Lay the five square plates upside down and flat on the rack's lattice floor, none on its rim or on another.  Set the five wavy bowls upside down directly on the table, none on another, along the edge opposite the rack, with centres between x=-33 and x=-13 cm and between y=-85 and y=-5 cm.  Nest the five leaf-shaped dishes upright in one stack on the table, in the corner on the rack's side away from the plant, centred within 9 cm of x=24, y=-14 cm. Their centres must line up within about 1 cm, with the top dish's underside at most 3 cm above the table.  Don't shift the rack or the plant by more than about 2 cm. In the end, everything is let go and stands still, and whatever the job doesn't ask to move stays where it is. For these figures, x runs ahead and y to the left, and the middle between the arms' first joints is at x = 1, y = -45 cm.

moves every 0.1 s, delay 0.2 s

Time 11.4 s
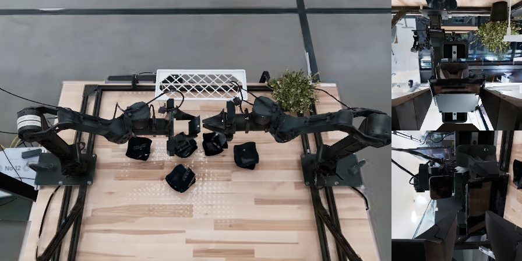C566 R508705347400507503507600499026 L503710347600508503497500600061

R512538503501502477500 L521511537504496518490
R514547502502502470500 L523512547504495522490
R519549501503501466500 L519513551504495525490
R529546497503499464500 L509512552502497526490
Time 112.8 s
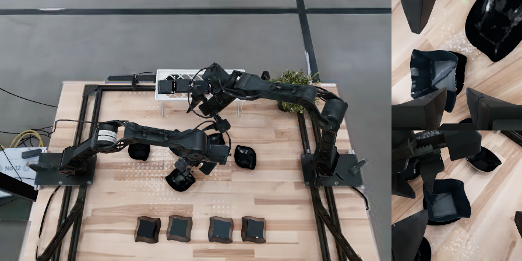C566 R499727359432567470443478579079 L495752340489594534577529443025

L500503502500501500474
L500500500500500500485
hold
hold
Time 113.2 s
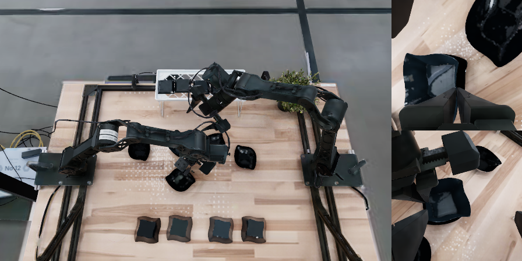C566 R499727359432567470443478579079 L495755340490594534577529442001

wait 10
R504494496500501501500 L499492500
R508491493501502501500 L500485500
R517482485501505503500 L506473497501499493499
R525476479501508505500 L511465494501497486499
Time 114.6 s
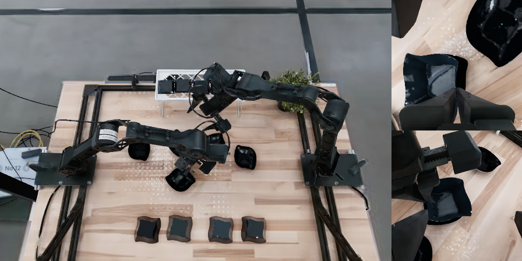C566 R500725357431566471444477580079 L495752340490594534577529443001

R534474469499512508500 L520465487500494474499
R539475465499514511500 L527470483500491465499
R533485461494517516500 L527469479497490460499
R525492462491519521500 L522465479495490460499
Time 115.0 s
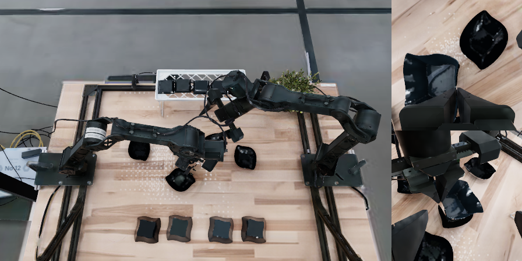C566 R513714346421558482459472587079 L502739336517592535586504449001

R513496465485517523500 L515459479492491460499
R506496467482514523500 L509457480490492460499
R502494471480511521500 L502454481487493461499
R502493474480508519500 L496453482486493462499
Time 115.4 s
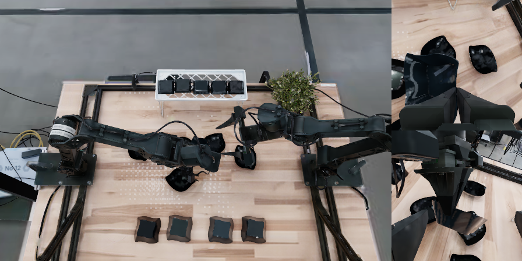C566 R519711331405529494488480597079 L510724327560573533579452462001

R503494481484504514500 L489457484485494466499
R503496487489503509500 L486461487485496469499
R502499495495501504500 L488472492489498478499
L491482495493499486499
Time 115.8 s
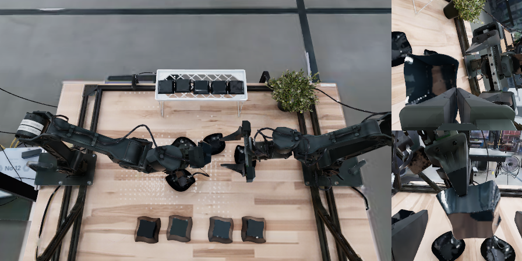C566 R520708323400508498498500600079 L508707320586543528549415482001

L495493498497500494499
L498498499
hold
hold
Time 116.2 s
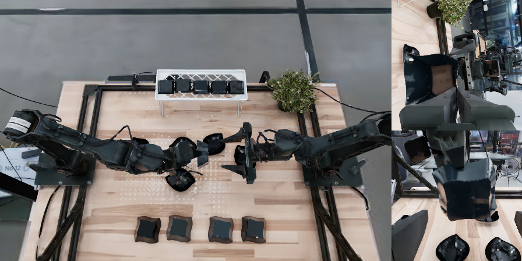C566 R520708323400507499499501600079 L506702319591533527537408487001

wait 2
R492501500499500501500
R485501500499501502500
R476501499498500503500
R470501498498500503500
R474501500
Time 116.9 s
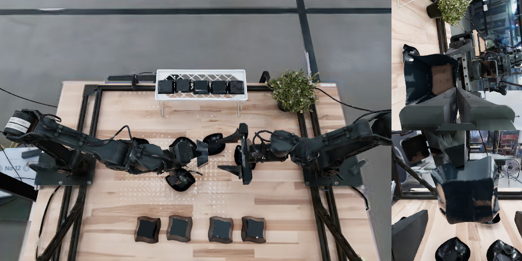C566 R515709323400505499499502600079 L506702319591533526537408487001

R481501499
R491501500500500500477
R497499500500500500477
R500501500500500500485
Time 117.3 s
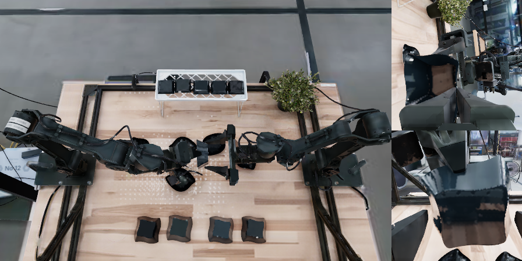C566 R507710323400503499499503600072 L506702319591533526537408487001

R500500500500500500489
R500500500500500500489
R499499500500500500489
hold
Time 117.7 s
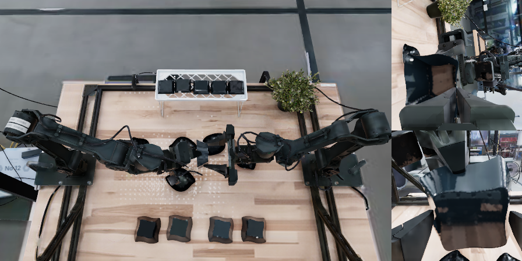C566 R507710323400503499499503600069 L506702319591533526537408487001

hold
hold
hold
L500500500500500500521
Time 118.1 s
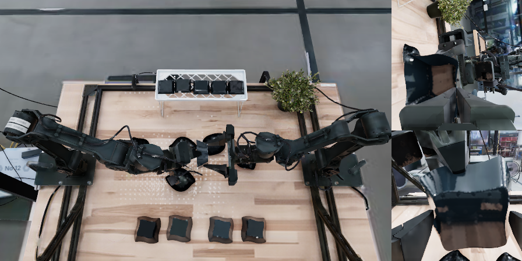C566 R506710323400504499499503600069 L506702319591533526537408487001

L500500500500500500521
L500501501500500500516
hold
hold
hold
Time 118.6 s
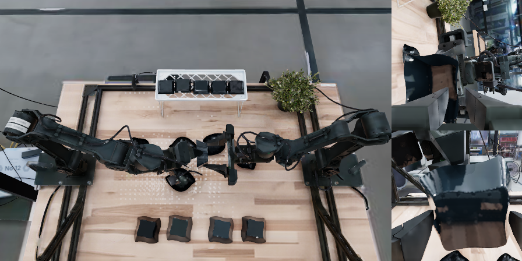C566 R506709323400503499499503600069 L506701319591533527537408488021

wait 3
R508500499 L493497497
R516500500 L486496495
R520507492496497494490 L475498493497499501500
R520513484493495489490 L466503493495498503500
R522523471489492480490 L460521496488495506500
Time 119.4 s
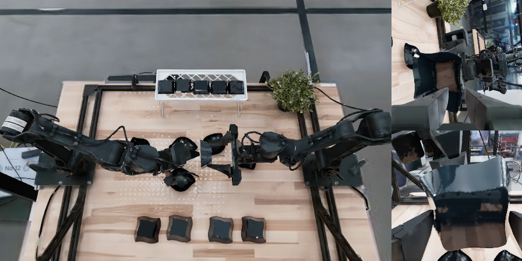C566 R511709322400505498498504600069 L501700318591533526537408488021

R524530462486489473490 L458536500483493508500
R532530460485490468490 L454546504480490509500
R540527462486492468490 L451547506480488510500
R549528463488494466490 L449547508482486510500
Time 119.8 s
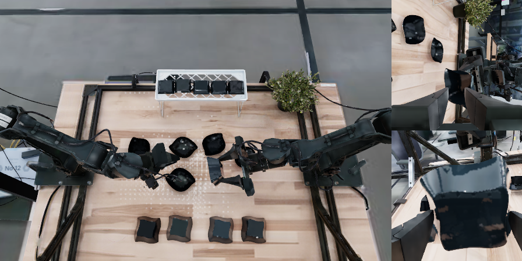C566 R521720308409537481490525596068 L483712317584547526546412511021

R553529462489495464490 L449547510483485509500
R556527463492497463490 L448545512485484508500
R557526465495499463490 L448545514486483508500
R557526465502501464490 L449542516488482507500
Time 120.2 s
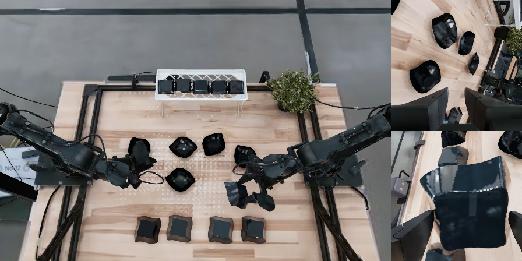C566 R542732293438571468501542591068 L462730321571564530551424541021

R556526464506503465490 L450540517489482506500
R556526467513504469490 L458533516492484505500
R555525471517504473490 L465527514494487504500
R546522479518503481490 L477518510497491502500
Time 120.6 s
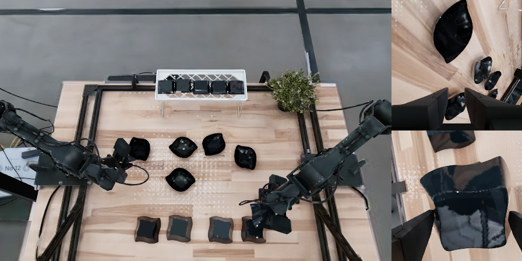C566 R565743278478594475522530593068 L443745327556575536544437564021

R539519485517503486490 L484512507498493501500
R524523492512502493490 L493505504499496500500
R512528497506501497490 L498501501
R503525500
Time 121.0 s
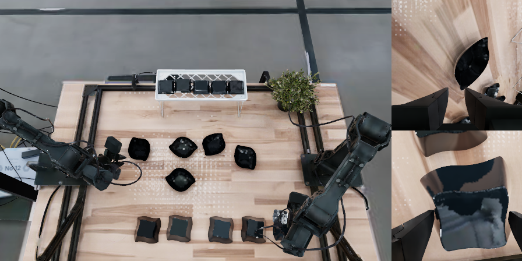C566 R581752271498600498530503595068 L435750330551577539538440570021

R502519500
R501510500501500500514
R500504501501500500513
R500500500500500500510
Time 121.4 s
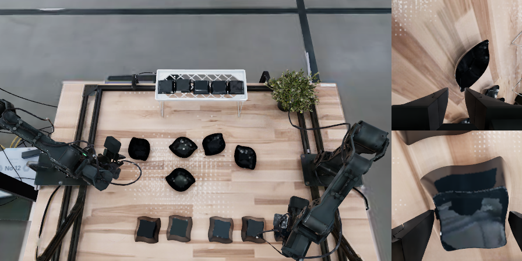C566 R582760271499600499530501595070 L436750330551577539538439570021

hold
hold
hold
hold
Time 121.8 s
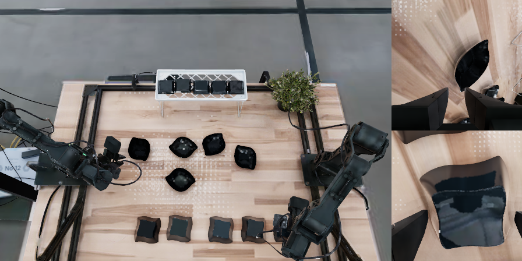C566 R582760271499600499530501595079 L436750330551577539538439570021

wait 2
R500493500
R500485499
R496474500499500500500
R492466502497500500500
R478472506493500502500
R467482509490500503500
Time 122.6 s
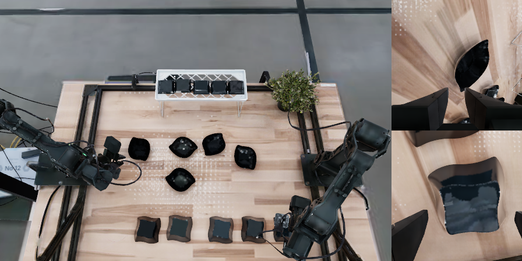C566 R580751272498600498531502595079 L436750330551577539538439570021

R452487519487500507500
R444487525485499511500
R443486533487499515500
R446485538490499517500
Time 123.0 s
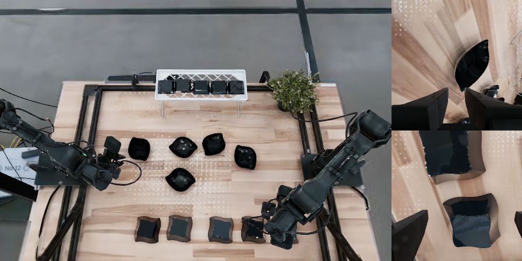C566 R562744279489598481529521593079 L436750330551577539538439570021

R451482544494499519500
R455481549496499520500
R462481553500499521500
R466479556502500521500
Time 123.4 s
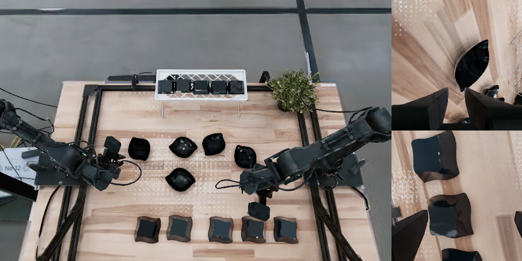C566 R542737296466589471521537591079 L436750330551577539538439570021

R474479559506500521500
R478477561508500521500
R485476563511501520500
R490475563513501520500
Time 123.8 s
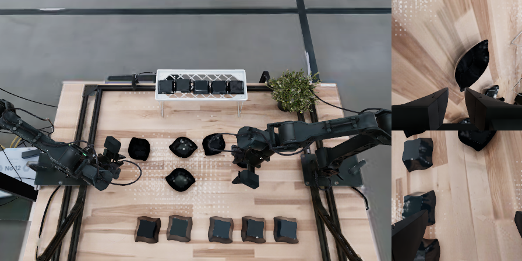C566 R530728320441577477510535593079 L436750330551577539538439570021

R497476562516502518500
R501477560518503516500
R505479550516503512500
R507483541514502510500
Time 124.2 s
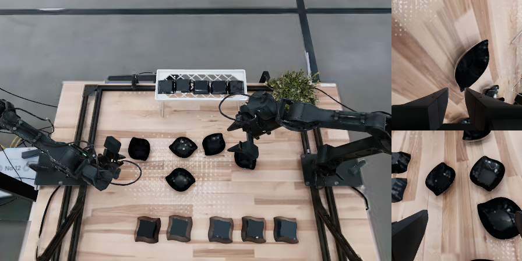C566 R528718345423563494506517598079 L436750330551577539538439570021

R506488527510501506500
R505492518507501504500
R503496508504500502500
R501500503
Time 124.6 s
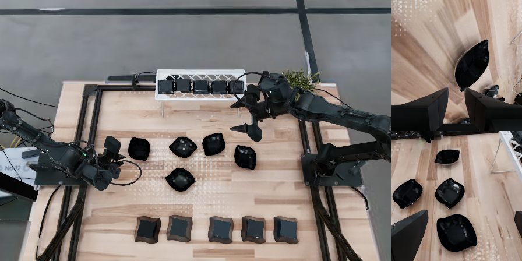C566 R531712357417555504507502600079 L436750330551577539538439570021

hold
hold
hold
hold
